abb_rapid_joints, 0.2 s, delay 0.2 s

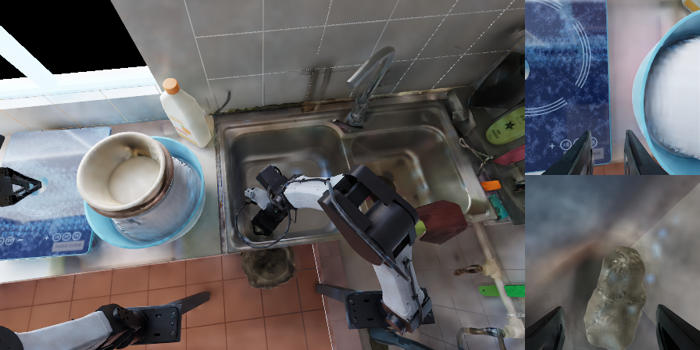R joints 39 132 68 -21 -29 -7, 243 -11 65, -24 42 -88, 67 -58 -46, 68. L joints 37 90 93 -79 20 32, 291 454 396, 39 -13 -91, 0 -99 14, 25. Camera 104 -2 859, 36 -2 -93, -6 -100 0
T_ROB_R: MoveAbsJ [39.0,132.2,68.2,-21.4,-28.5,-7.2], vmax, fine, tool0;
T_ROB_R: g_MoveTo 68.5;
T_ROB_L: MoveAbsJ [36.6,89.9,93.2,-78.6,19.8,32.0], vmax, fine, tool0;
T_ROB_L: g_MoveTo 25.5;

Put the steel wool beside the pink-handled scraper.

T_ROB_R: MoveAbsJ [40.1,137.7,70.4,-18.2,-28.4,-4.8], vmax, fine, tool0;
T_ROB_R: g_MoveTo 68.8;
T_ROB_L: g_MoveTo 25.9;
